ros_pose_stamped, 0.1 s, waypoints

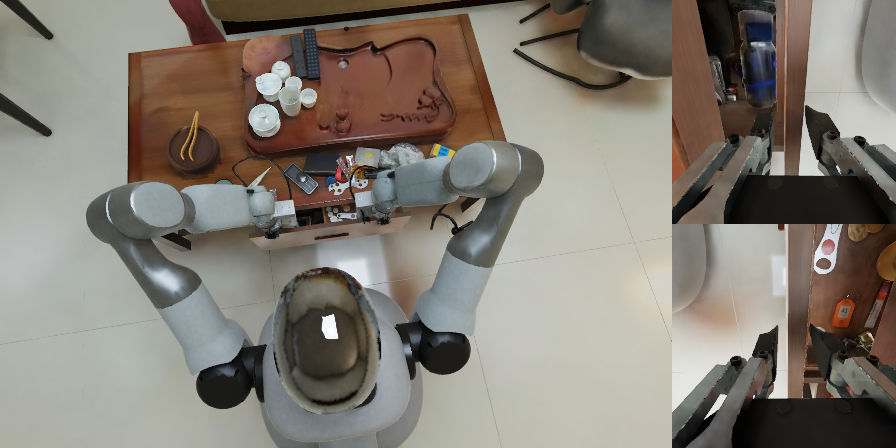R 369 -202 229, 0 0 -100, 100 0 0, 30. L 375 145 231, 0 0 -100, -100 1 0, 29. Camera 71 -14 1398, 25 -4 -97, -14 -99 0
right_pose: {position: {x: 0.3694, y: -0.2019, z: 0.2295}, orientation: {x: -0.708, y: -0.706, z: 0.002, w: 0.000}}
right_gripper: {position: 0.0297}
left_pose: {position: {x: 0.3749, y: 0.1451, z: 0.2305}, orientation: {x: 0.705, y: -0.709, z: 0.003, w: 0.001}}
left_gripper: {position: 0.0286}

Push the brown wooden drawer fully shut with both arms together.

right_pose: {position: {x: 0.3688, y: -0.2026, z: 0.2489}, orientation: {x: -0.706, y: -0.708, z: -0.001, w: -0.001}}
right_gripper: {position: 0.0303}
left_pose: {position: {x: 0.3712, y: 0.1439, z: 0.2493}, orientation: {x: 0.702, y: -0.712, z: -0.001, w: 0.004}}
left_gripper: {position: 0.0298}
